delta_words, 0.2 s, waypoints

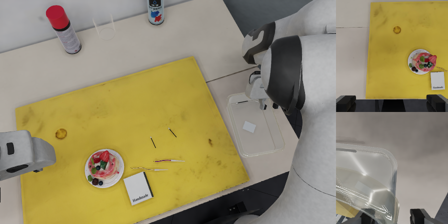R 351 865 388, -7 74 -66, 95 24 18, 39. L -326 591 106, -3 100 1, 95 3 32, 78. Camera 918, 0 92 39, 100 0 0

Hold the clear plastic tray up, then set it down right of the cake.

R right 1 tipaway 0 open 1
